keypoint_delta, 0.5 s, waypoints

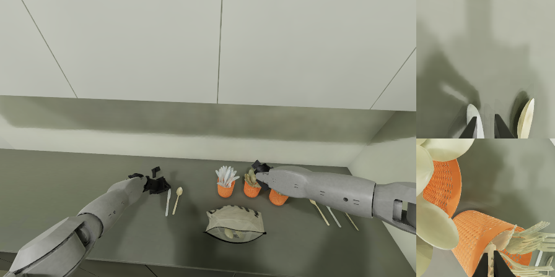R 319 736 495, 42 82 39, 75 -55 36, 5. L -226 860 537, 54 77 33, 82 -58 0, 14. Base. Camera 884, 0 67 74, 100 0 0

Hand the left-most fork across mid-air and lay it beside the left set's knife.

R499496503504497502497502499 L500500500504497500496502500 B500500500
